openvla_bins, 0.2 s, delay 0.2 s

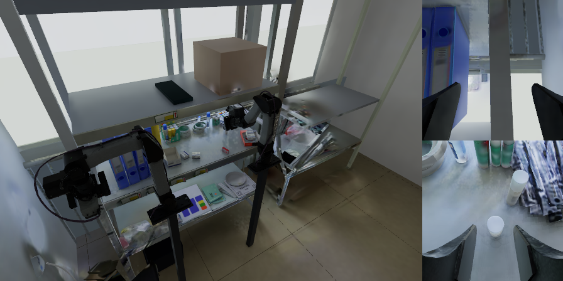R 115 -101 1580, -49 -10 87, 85 -30 44, 47. L -501 185 892, -27 48 83, -85 28 -44, 87. Camera 901, 0 -82 -58

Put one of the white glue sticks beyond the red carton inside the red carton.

126 126 131 128 128 128 134 128 128 128 128 128 128 255
